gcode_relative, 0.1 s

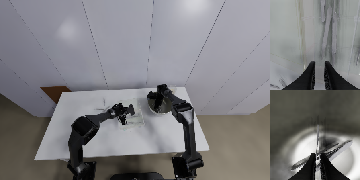R 437 -205 27, -7 3 -100, 86 -50 -7, 6. L 351 88 57, 34 7 -94, -93 -14 -34, 11. Camera -85 -7 913, 62 -1 -78, -4 -100 -1

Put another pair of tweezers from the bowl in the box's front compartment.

T1 G91 G1 X-0.3 Y0.9 Z7.6 A0.1 B-0.7 C-4.1 S0.0
T2 G91 G1 X1.9 Y7.5 Z4.9 A0.5 B0.4 C-0.5 S10.2
